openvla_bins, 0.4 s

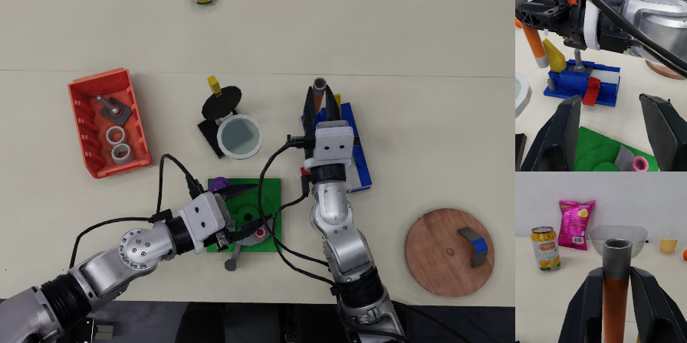R 88 -112 729, -9 -98 17, 100 -9 4, 19. L 1 44 716, 89 -34 30, 41 89 -20, 43. Camera 851, 0 -21 -98

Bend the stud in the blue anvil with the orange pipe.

141 143 99 130 116 81 21 128 128 128 128 128 128 132
